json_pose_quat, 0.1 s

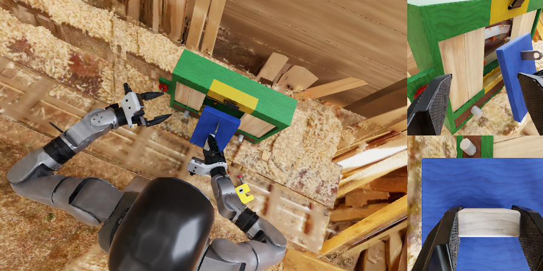R 282 -16 95, 71 60 -36, 42 6 91, 44. L 278 147 219, 76 -63 -14, -64 -77 0, 60. Camera 71 32 857, 28 -3 -96, 46 -87 16
{"right": {"position": [0.282, -0.016, 0.095], "rotation": [0.180, 0.431, 0.704, 0.534], "gripper": 0.044}, "left": {"position": [0.278, 0.147, 0.219], "rotation": [0.225, 0.709, -0.256, 0.618], "gripper": 0.060}}

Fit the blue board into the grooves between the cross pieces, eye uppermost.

{"right": {"position": [0.296, -0.011, 0.112], "rotation": [0.212, 0.403, 0.687, 0.567], "gripper": 0.000}, "left": {"position": [0.278, 0.148, 0.219], "rotation": [0.225, 0.709, -0.257, 0.617], "gripper": 0.059}}
